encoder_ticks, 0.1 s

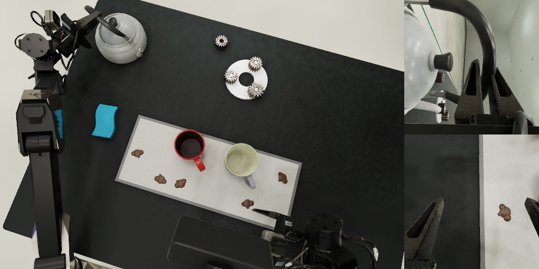R joints 37 69 -46 13 22 -54, 219 -112 138, -1 74 -67, 100 0 -1, 89. L joints 26 139 -120 -60 -46 -111, 654 466 158, 91 -42 -1, 1 0 100, 11. Camera 285 39 810, 19 6 -98, 29 -96 0
2465,2836,1520,2197,2293,1432,89,2347,3632,680,1370,1520,781,11

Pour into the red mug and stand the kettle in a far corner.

2465,2836,1520,2197,2293,1432,90,2346,3636,680,1367,1521,775,40
